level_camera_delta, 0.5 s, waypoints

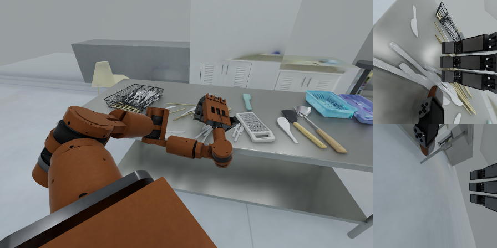R 644 739 -117, 39 80 45, -71 -5 70, 114, tips -129 -30 147, -227 -163 110, -204 -195 108, -177 -221 95. L 135 494 715, -26 94 21, -71 -33 62, 26, tips -132 67 122, -124 96 122, -99 121 121, -74 145 110. Base. Head 53 35. Camera 513, 0 57 82, 100 0 0

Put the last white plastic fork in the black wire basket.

R500500500500500500500t500500500i501500501m501500501r500500500 L518501520500500500499t500500500i500500500m500500500r500500500 B500500500 E500500
